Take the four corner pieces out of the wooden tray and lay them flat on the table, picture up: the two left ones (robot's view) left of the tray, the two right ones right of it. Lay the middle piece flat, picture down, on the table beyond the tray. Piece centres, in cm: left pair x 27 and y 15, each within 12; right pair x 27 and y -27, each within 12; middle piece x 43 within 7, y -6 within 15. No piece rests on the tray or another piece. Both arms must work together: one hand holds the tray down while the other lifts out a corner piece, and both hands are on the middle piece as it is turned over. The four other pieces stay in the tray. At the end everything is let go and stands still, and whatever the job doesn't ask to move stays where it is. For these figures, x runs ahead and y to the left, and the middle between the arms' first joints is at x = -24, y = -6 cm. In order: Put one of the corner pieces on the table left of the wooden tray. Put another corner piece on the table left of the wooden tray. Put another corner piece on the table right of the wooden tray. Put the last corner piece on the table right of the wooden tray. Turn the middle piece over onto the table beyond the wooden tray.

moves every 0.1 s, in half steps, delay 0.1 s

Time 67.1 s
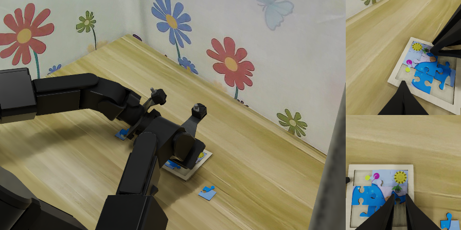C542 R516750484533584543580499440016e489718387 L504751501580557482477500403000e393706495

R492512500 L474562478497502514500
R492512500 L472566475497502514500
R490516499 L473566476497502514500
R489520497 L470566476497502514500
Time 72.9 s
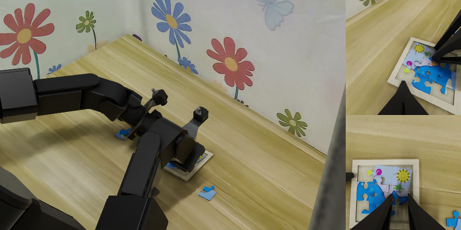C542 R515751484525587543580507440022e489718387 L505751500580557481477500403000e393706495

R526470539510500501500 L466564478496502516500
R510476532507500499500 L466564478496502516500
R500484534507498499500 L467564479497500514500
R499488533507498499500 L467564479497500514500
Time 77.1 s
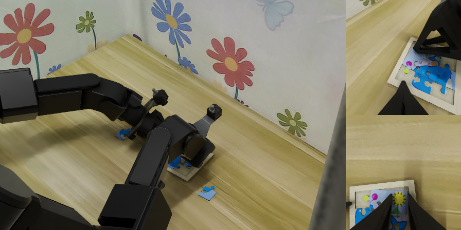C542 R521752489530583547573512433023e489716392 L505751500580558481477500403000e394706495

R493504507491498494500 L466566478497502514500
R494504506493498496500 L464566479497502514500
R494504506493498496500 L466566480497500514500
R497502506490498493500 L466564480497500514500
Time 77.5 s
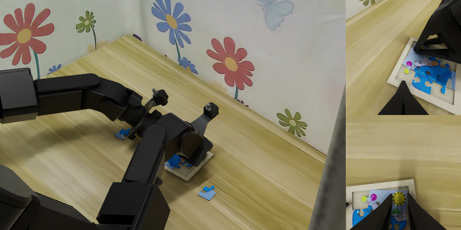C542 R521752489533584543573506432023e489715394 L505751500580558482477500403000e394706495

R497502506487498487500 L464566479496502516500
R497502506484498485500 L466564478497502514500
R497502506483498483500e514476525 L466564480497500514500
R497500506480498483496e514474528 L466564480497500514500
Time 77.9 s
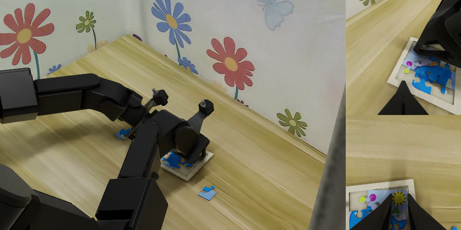C542 R521752489541584537573495431023e489714396 L505751500580558482477500403000e394706495

R496500507480496483500 L466564478497502514500
R497502506490498490500 L466564478497502514500
R500502506496498496500 L466564480497500514500
R500502506 L466564480497500514500
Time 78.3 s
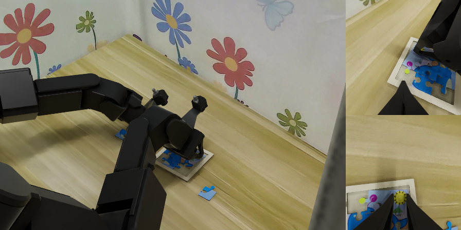C542 R520751489547583530572483433019e490711399 L505751500580558482477500403000e394706495

R500500506 L466564478497502514500
R500502506 L466564478497502514500
R500502506 L466564480497500514500
R500502506 L466564480497500514500
R501502504 L466564478497502514500
R500504503503498506505 L466564478497502514500
R500506503510498513505 L466564480497500514500
R503506497516500518500 L466564480497500514500
R501508493517500520500 L466564478497502514500
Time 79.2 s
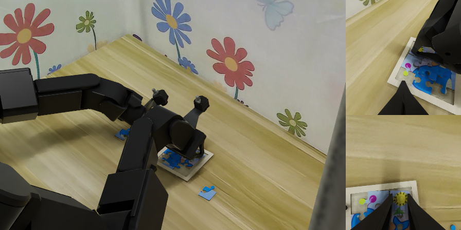C542 R520751490542584534573490433022e490712398 L505751500580558482477500403000e394706495

R500508492517500520500 L464564479497502514500
R500508492516500518500 L464564479497502514500
R499508493507500510500 L466564480497500514500
R500510492 L466564480497500514500
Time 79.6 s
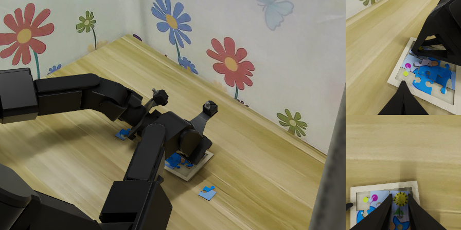C542 R520751490532584545574508433023e490714394 L505751500580558482477500403000e394706495

R500510494 L466564478497502514500
R500508494 L464564479497502514500
R500510494 L466564480497500514500
R500508494 L466564480497500514500
R500508494 L466564478497502514500
R500508494 L466564478497502514500
R500500497499502501500 L464564479497502514500
R501490499499504501500 L466564480497500514500
R500482500 L466564480497500514500
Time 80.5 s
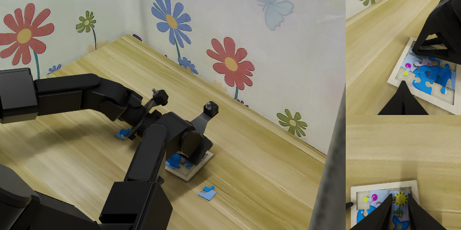C542 R520751490531584545573509432023e490715393 L505751500580558482477500403000e394706495

R500474506 L464564479497502514500
R503472508 L466564478497502514500
R504468510 L466564480497500514500
R500470508504500496511 L466564480497502514500
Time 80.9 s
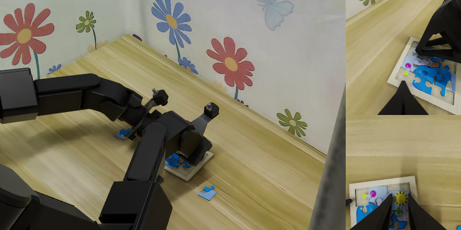C542 R519751488530586542572509431023e490715393 L505751500580558482477500403000e394706495

R497472509506500494511 L464564479497502514500
R493478510507498496507 L466564480497500514500
R494484509506496497500 L466564480497500514500
R497488509504498496500 L466564478497502514500
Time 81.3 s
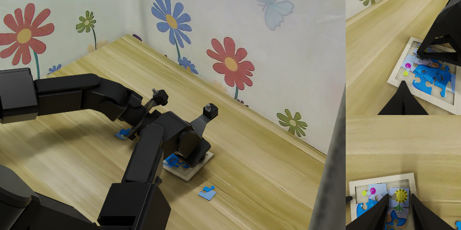C542 R519751487530586542571509430034e490715393 L505751500580558482477500403000e394706495

R500490508 L466564478497502514500
R499488510e510492501 L466564480497500514500
R499488510e510492501 L466564480497500514500
R500488508 L466564478497502514500
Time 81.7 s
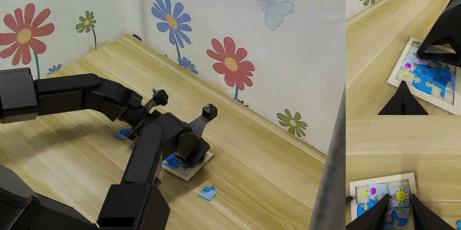C542 R519751487531585543571509430034e490715392 L505751500580558482477500403000e394706495

R500488508 L466564478497502514500
R500488508 L466564480497500514500
R500488508 L466564480497500514500
R500488508 L464564479497502514500
R500488508 L464564479497502514500
R494492509 L466564480497500514500
R492496509 L466564480497500514500
R489498509 L464564479497502514500
R486502506 L464564479497502514500
R484504504 L466564480497500514500
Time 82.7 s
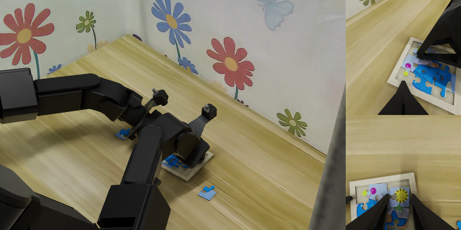C542 R519751487532585543571509430034e490715392 L505751500580558482477500403000e394706495

R483508503 L466564480497500514500
R484510502 L466564478497502514500
R484510502 L464564479497502514500
R484510502 L466564480497502514500
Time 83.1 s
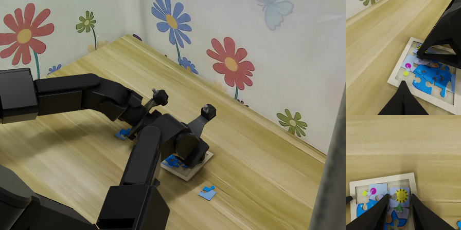C542 R519751487533584543571508430034e490716392 L505751500580558482477500403000e394706495

R486510500 L466564480497500514500
R486510500 L466564480497500514500
R486510500 L464564479497502514500
R484510502 L464564479497502514500
R484510502 L466564480497500514500
R486510500 L466564480497500514500
R483510503 L464564479497502514500
R479508504 L464564479497502514500
R479508504 L466564480497500514500
R477510506 L466564480497500514500
R477508506 L466564478497502514500
R477508506 L464564479497502514500
R477510506 L464564479497502514500
R477508506 L466564480497502514500
R477508506 L466564480497500514500
R477510506 L466564480497500514500
R477510506 L464564479497502514500
R477510506 L464564479497502514500
R475508509 L466564480497500514500
R472508512 L466564480497500514500
R472508512 L466564478497502514500
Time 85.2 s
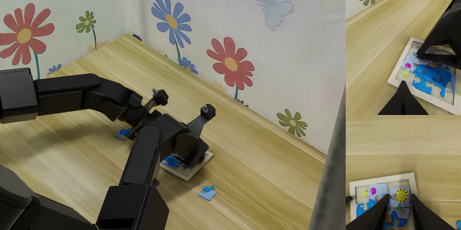C542 R519751487534584543571508430034e489716392 L505751500580558482477500403000e394706495

R472510512500494503500 L466564478497502514500
R479504510 L466564480497500514500
R480504509 L466564480497502514500
R480504509 L464564479497502514500
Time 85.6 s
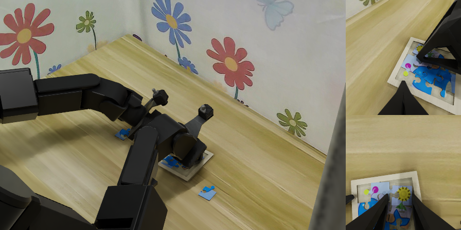C542 R517752488534584543571508430035e489716392 L505751500580558482477500403000e394706495

R482504507 L466564480497500514500
R482504507 L466564480497500514500
R482504507 L464564479497502514500
R482504507 L464564479497502514500
R482504507 L466564480497500514500
R489504503500498503490 L466564480497500514500
R496504499500498503490 L464564479497502514500
R496506499500498503495 L464564479497502514500
R497504497 L464564479497500514500
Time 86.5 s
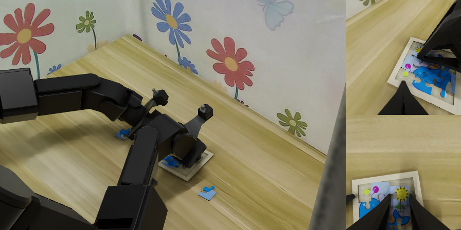C542 R517752488533584544571508430028e489716392 L505751500580558482477500403000e394706495

R500496500 L466564480497502514500
R504486501 L464564479497502514500
R507476504 L466564480497500514500
R511468506 L466564480497502514500
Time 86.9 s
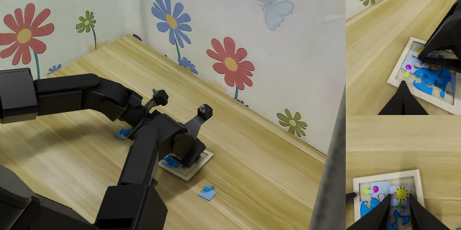C542 R516752488531585543572509431028e489716392 L505751500580558482477500403000e394706495

R514458508 L466564478497502514500
R517448508504500496500 L466564480497500514500
R516456510506500494500 L466564480497500514500
R517460514507500493500 L464564479497502514500
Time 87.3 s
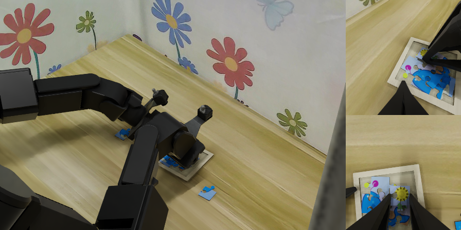C542 R515752486528587540572509431028e489716392 L505751500580558482477500403000e394706495

R516462515507500493500 L464564479497502514500
R516462515507500493500 L466564480497500514500
R516462515507500493500 L466564480497500514500
R516462515507500493500 L464564479497502514500
R513468513506500494500 L464564479497502514500
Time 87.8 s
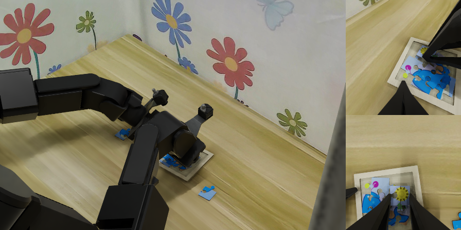C542 R516750487529586541571509431028e490715392 L505751500580558482477500403000e394706495

R507482507 L466564480497500514500
R503496500 L466564480497500514500
L464564479497502514500
L464564479497502514500
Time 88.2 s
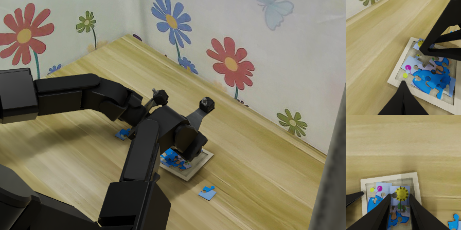C542 R517747488531585543572509431028e491714393 L505751500580558482477500403000e394706495

L466564480497500514500
L466564480497500514500
L464564479497502514500
R520502483 L477538489497500509500
R539504466499498499500 L490512499500500503500
R551506454 L499496504500500500500
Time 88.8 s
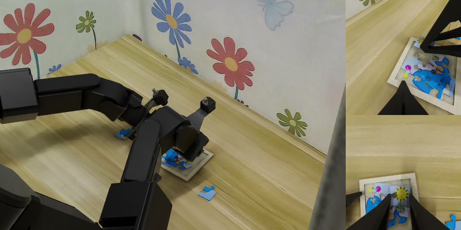C542 R519746487531585543573508432028e492714391 L505751500580558482477500403000e394706495

R558510453 L504480513503500497500
R553512457500500500500 L509468520503498494500
R551516457 L513460524504498493500
R551526454 L507462513503498503540
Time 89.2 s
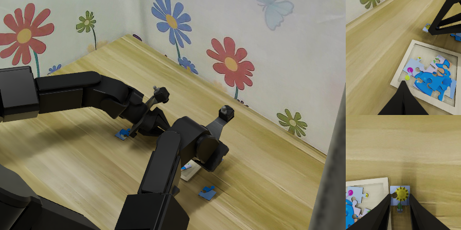C542 R530746479533584543574506433028e497713384 L506749502580557482477502403000e394705495

R548536454497500503500 L500470500504500516540
R536544460494502503500 L501470482504502516540
R529550462494504503500 L507466473504502513520
R510538479496502504500 L510474459504504513507
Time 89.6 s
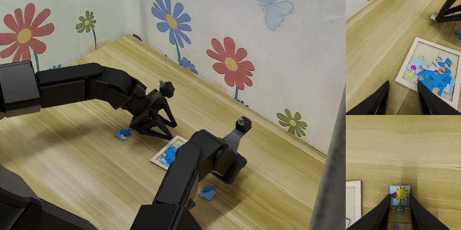C542 R539750473534583544574504433028e501712378 L505747503572568485479501402045e396704496

R500526486496502504500 L511480452503504514500
R499516490499502504513 L508490449503504514500
R497514492499502504513 L507498448504504516500
R507490499501502501509 L504506456503504514500
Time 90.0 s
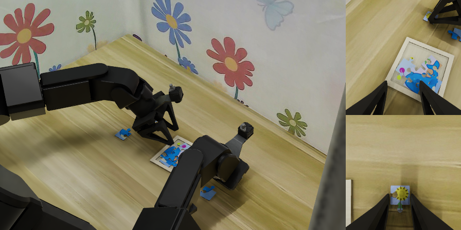C542 R539752472534584543574504433035e501712377 L505745496562578488479501402048e399705494

R511472506504502499500 L505506463501506510500
R517460511506502494500 L501508473501504510500
R513466510506500497500 L501504484
R510462507 L503500489500502503500
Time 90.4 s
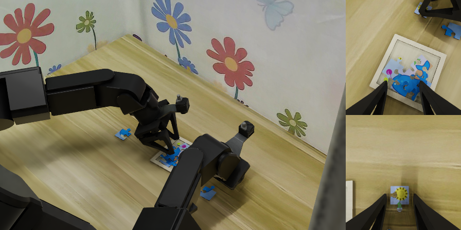C542 R540750472535583544574504433040e501712377 L506747491555583488477500403048e402705492

R509460503 L501502493
R506462503 L503502491501500501500
R504466504 L501504490
R506468503 L501504490500502503500
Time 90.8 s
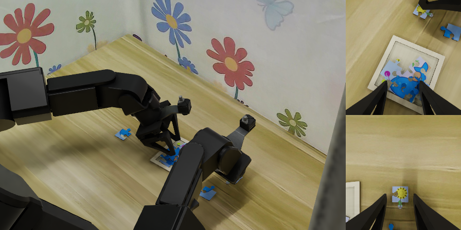C542 R540746472534583544574505433040e502711377 L506747490554583488478500403048e403705492

R506470503 L499506490
R507470501 L499506493501502504500
R507470501 L499508496
R509474503 L500504497
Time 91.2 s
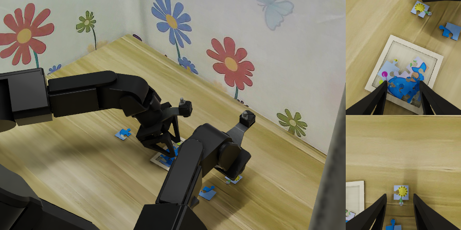C542 R540743472534583544574505433040e503711377 L506748489552584488477500403048e403705492

R509480503 L500504497
R509486503
R507488501
R507488501
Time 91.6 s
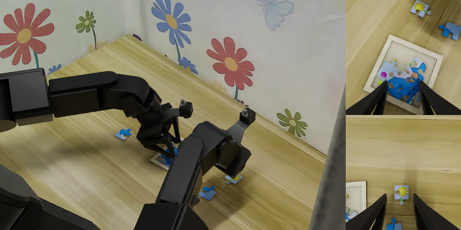C542 R540741472534583545575505433040e503710377 L506748489552585488477500403048e404705491

R507488501
R506490503
R504492501
hold
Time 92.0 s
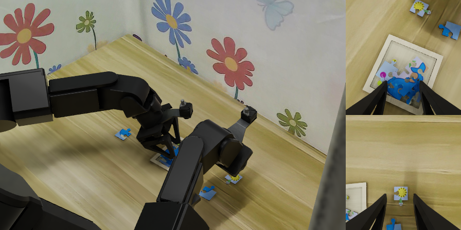C542 R540740472535582545574505433040e503710377 L506748489552585488477500403048e404705491

hold
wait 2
L500506500
L501512499500504500500
L501512499
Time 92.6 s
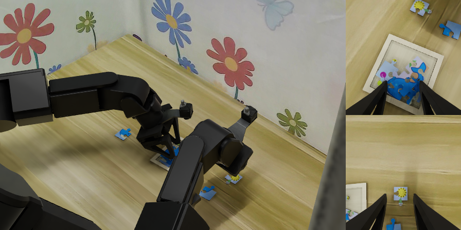C542 R541740472535582545574505433040e503710377 L506749488552585488476501403048e404705491

L500510503
L501508501
L500510500
L499510499
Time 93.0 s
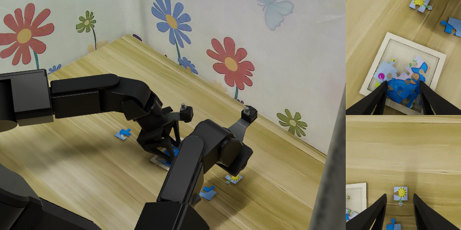C542 R541740472535582545574505433040e503710377 L507751489551585487475501403048e404705491

L497510500
L496512501
L494512500
L494510500
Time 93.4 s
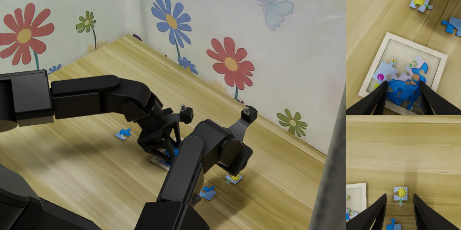C542 R541740472535582545574505433040e503710377 L507752489552584487475501403048e405705491

L494510500
L494510500
L494510500
L494510500
L494510500
L496508501
L496508501
L496506501
L496506501
L497506500
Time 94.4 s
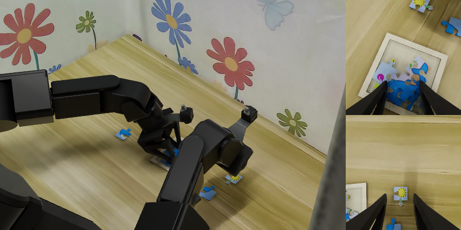C542 R541740472535582545574505433040e503710377 L507752489552584487475501403048e405705491

L494506500500498503487
L494506500500498503487
L496506499499500501492
L496506499
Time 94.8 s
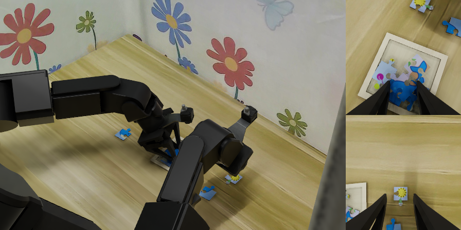C542 R541740472535582545574505433040e503710377 L507752489552584487475501403039e405705491

L496506501
L496506501
L496506501499500501507
L496506501
L500496506500498500500
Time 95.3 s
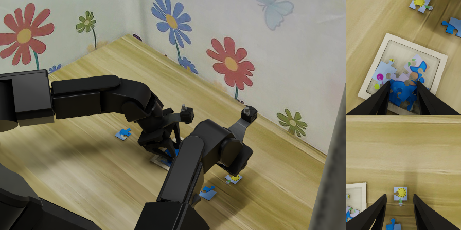C542 R541740472535582545574505433040e503710377 L507752489552584487475501403039e405705491

L504488510501498499500
L509474517503498494500
L516460524503498491500
L514464520503498491500
L513468515503498494500
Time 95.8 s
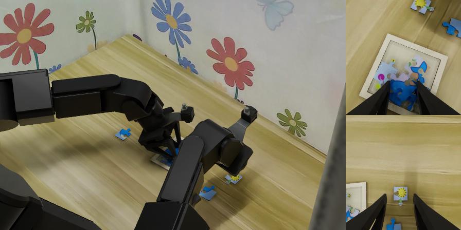C542 R541740472535582545574505433040e503710377 L508751489553584488475502403039e405704491

L507476510
L509478508
L509476508500500494500
L509476508
L507478507
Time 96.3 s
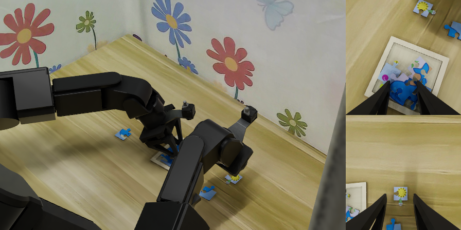C542 R541740472535582545574505433040e503710377 L508750490553584488475502403039e406704492

L504486504
L500494503
L500496503
L500496503
hold
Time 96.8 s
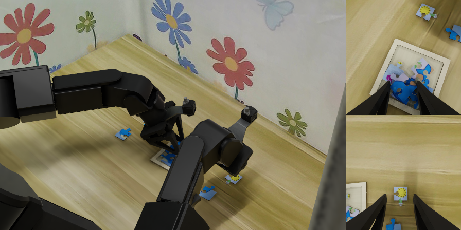C542 R541740472535582545574505433040e503710377 L509748491554584489476503403039e406703492

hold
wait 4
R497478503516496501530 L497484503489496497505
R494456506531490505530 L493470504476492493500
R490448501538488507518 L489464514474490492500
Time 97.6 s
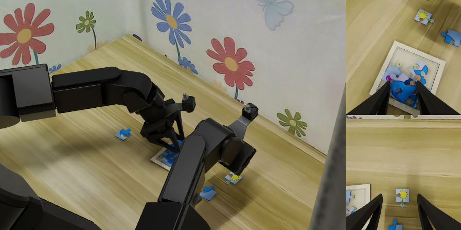C542 R541735474533578552576511435060e503710376 L509745491556581484477497403039e405703493

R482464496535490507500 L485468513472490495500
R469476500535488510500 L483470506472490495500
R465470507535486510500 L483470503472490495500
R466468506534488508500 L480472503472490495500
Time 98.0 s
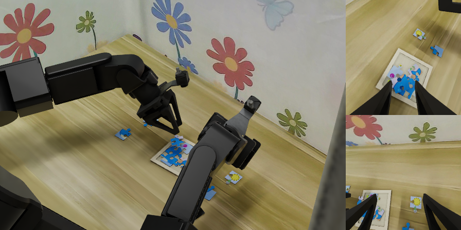C542 R538725476524562575580531449070e501713369 L508735494562573472483478404034e401704494

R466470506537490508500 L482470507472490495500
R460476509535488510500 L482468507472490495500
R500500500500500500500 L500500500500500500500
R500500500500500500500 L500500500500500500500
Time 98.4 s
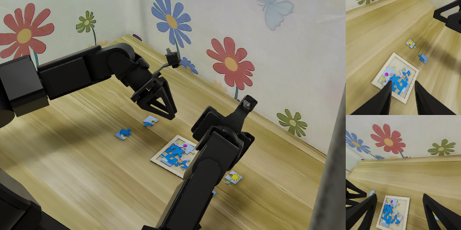C542 R534718477517545588582543462070e498716365 L505727496567565465488463408034e398706494

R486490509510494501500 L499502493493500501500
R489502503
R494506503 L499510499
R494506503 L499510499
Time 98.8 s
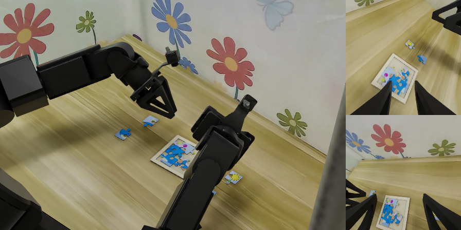C542 R533716478516543589583544464070e498716365 L505726496568564463487461409034e398706494

R493508501 L500518497510490510507
R497506500 L500524497518482515507
R499504501 L503528475520486514505
L503544463521486515500
